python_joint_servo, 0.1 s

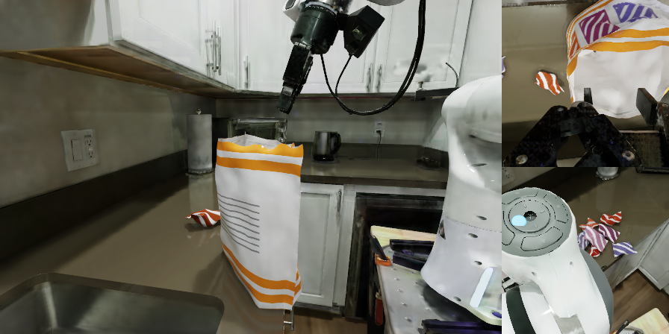R joints 6 -54 0 -160 8 125 -4, 352 57 324, 32 14 -94, -14 98 10, 52. Camera 237 528 308, 35 -91 -21, -93 -36 1
arm.servo_j([0.098, -0.949, -0.006, -2.791, 0.141, 2.186, -0.075])
arm.gripper.move(0.052)

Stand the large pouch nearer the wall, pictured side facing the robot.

arm.servo_j([0.081, -0.971, -0.053, -2.822, 0.093, 2.239, -0.180])
